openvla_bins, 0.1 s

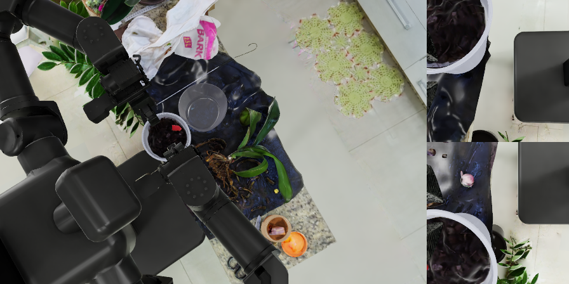R -101 44 1094, -12 -2 99, -55 -83 -9, 24. L -183 -74 1111, 11 32 94, -55 -77 33, 24. Camera 1198, 0 -15 -99

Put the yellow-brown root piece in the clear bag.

128 128 123 128 128 128 65 128 126 123 128 128 128 66
